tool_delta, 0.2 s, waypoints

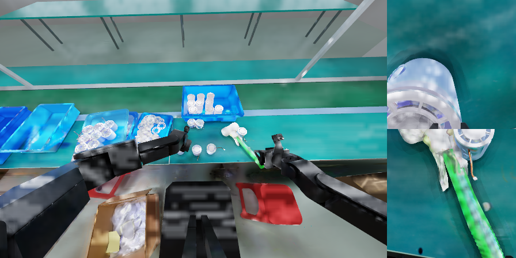R 320 509 169, -12 77 63, 98 1 19, 57. L -74 622 225, 1 100 2, 94 0 -33, 13. Base. Camera 692, -1 87 50, 100 1 0

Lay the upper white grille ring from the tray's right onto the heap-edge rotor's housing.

R500500500500500500501 L500500500500500500513 B500500500
